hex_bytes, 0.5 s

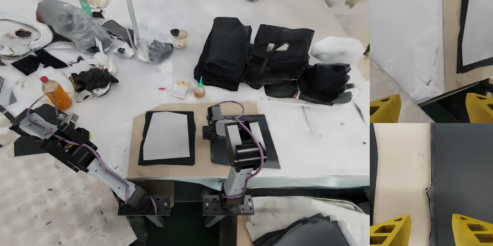R 146 949 492, -2 94 35, 100 0 6, 40. L -423 825 400, 51 82 27, 85 -53 1, 59. Camera 1009, 1 86 51, 100 -1 0

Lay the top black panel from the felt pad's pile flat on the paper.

80080080080080080092E7F07E67E08048027FD5D8
